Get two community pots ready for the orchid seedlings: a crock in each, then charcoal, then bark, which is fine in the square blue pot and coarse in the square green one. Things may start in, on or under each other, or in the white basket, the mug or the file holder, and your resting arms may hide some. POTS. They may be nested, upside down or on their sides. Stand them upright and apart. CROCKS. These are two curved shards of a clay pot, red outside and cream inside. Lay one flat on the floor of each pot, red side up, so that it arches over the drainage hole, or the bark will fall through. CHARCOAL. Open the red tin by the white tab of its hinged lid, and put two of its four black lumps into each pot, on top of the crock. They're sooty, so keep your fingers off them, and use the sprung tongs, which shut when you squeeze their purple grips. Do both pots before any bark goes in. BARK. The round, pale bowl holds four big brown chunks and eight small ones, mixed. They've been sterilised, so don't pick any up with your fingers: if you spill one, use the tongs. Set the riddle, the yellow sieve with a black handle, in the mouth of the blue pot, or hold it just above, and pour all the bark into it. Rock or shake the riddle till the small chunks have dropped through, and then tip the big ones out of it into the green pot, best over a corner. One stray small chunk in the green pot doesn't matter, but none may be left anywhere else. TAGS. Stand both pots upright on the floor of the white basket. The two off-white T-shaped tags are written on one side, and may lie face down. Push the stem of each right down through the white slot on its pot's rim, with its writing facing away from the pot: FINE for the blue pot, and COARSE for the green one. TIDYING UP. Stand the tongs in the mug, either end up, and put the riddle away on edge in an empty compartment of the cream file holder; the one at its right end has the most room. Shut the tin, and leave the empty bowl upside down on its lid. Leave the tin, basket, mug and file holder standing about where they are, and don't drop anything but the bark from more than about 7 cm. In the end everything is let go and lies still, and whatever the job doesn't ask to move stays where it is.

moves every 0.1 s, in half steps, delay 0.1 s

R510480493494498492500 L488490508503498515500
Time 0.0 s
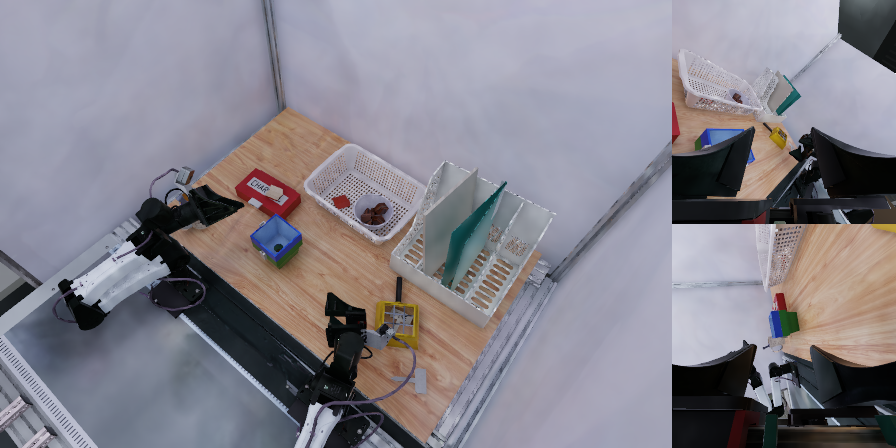C557 R497773365505529596507595471084 L434736422590473533503427431083

R517460486490496482500 L477480513507496529500
R527434479484492470500 L470470516512496543500
R525412476481484457500 L471462503517502549500
R515416473477478452500 L479476487515510555500
R510430472472474449500 L484490484512512557500
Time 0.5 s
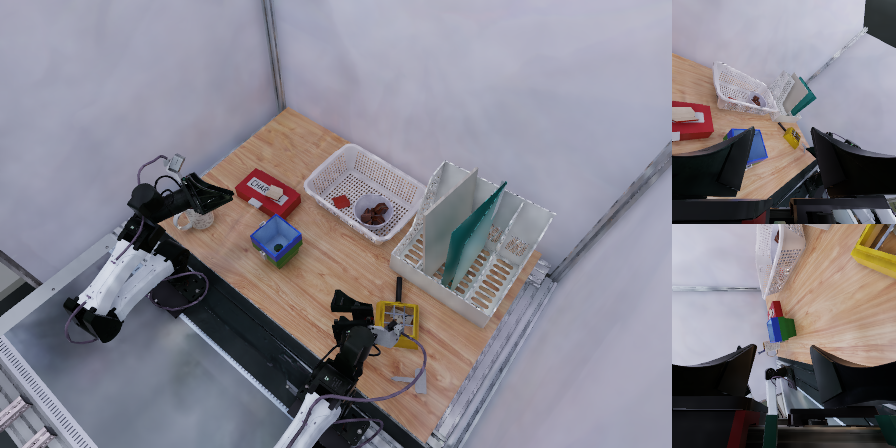C557 R504764362512536593517591462084 L428731428590488542524433430083

R507444471471474450500 L483498485510510558500
R510450469470476448500 L480500492512506560500
R516452470470478448500 L474500498513502559500
R520454469468482446500 L472502502513500559500
R523454470467484448500 L468502507514496560500
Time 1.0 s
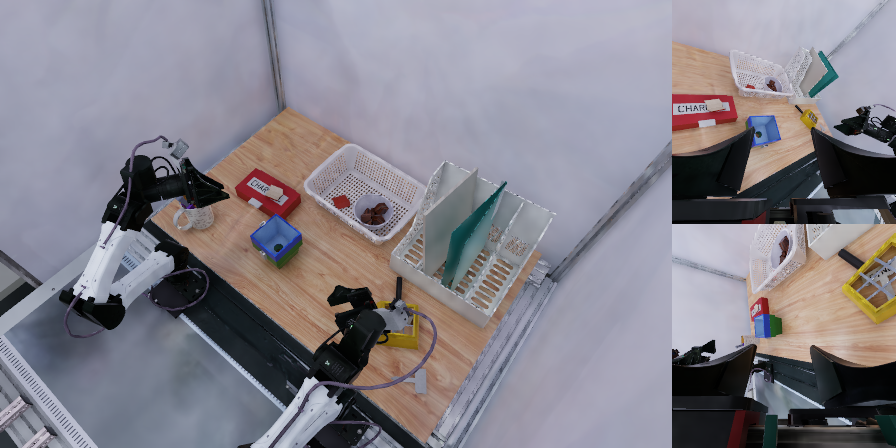C557 R507750358514546588546575453084 L425726428591515540541448425083

R526454470467486448500 L468502507514496560500
R527454469467486448500 L465498512517494561500
R529454468466486446500 L459496518517490561500
R531450467466488446500 L454492521517486561500
R532446466466488446500 L451488524519486560500
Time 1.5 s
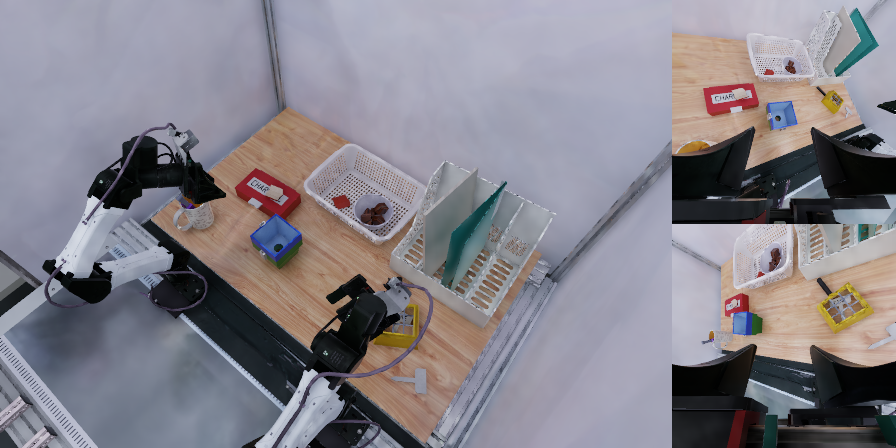C557 R511739354523555580569549447084 L422724429582541541554470422083

R537444465467490448500 L444484528519484560500
R539448464469492451500 L439482532518484555500
R532460469473494460500 L444486528516486545500
R527466472478494467500 L456494518511490531500
R524470474480496475500 L470498506508494519500
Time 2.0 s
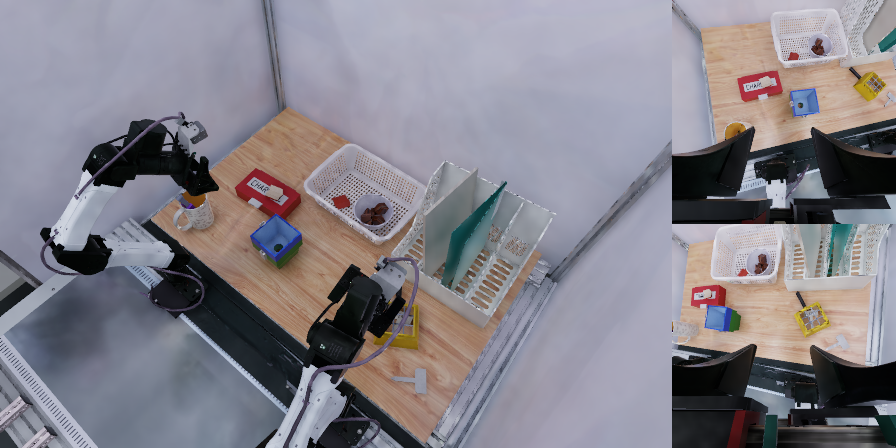C557 R516728350533559574582520447084 L416720433564559549564494423083

R521470478485496478500 L480494499507498510500
R518472483488496482500 L488488501507498503500
R514478485490496485500 L492484503507498500500
R514478485491498487500 L495484503507500500500
R514478488492498488500 L497484502506500498500
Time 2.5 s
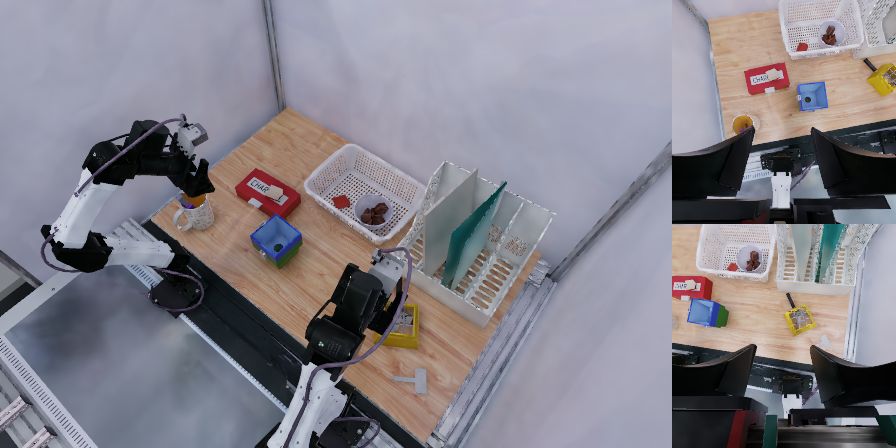C557 R518723348537561570585508449084 L413722433559563550566499425083

R515476490494500487500 L498490501
R513478491494500487500
R512484492496500491500
R508488494497500492500
R507490496
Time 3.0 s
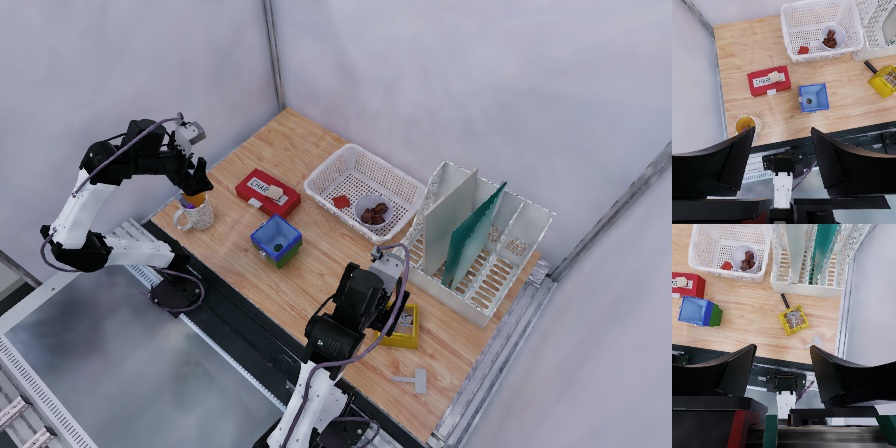C557 R520721347539561569586503449084 L413720433559562552566500425083

R505490497
R505490497
R504490499
R504490499
R504494499
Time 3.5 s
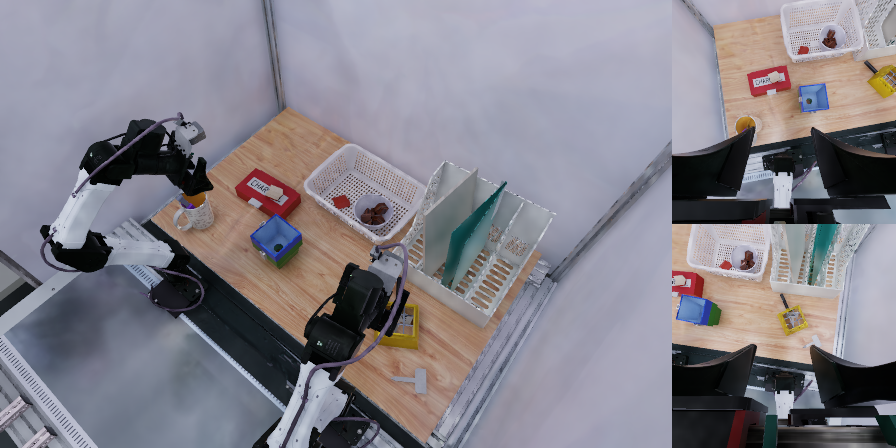C557 R520720346540561569586501449084 L413720433559562552566500425083

hold
hold
hold
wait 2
R486510515499500503493
R470520527497502507493
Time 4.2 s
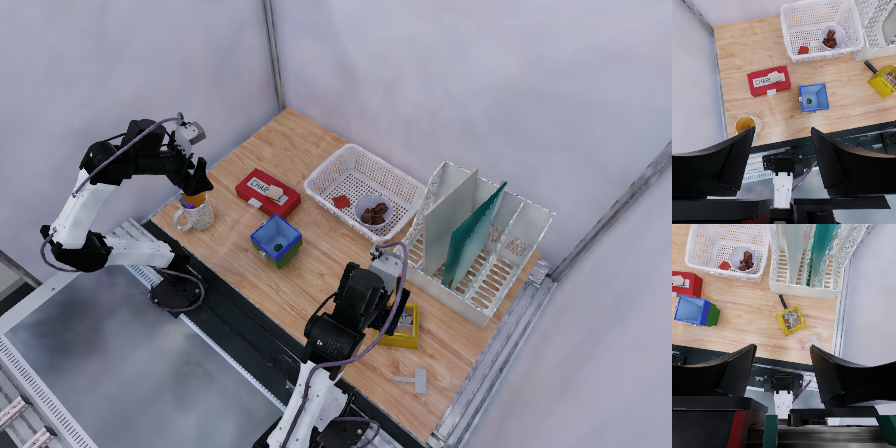C557 R520719346541561568586500449083 L413720433559562552566500425083

R452532547497504509489
R449544554495512513493
R474542540493522512495
R478542539493528512492
R474540540496528512493
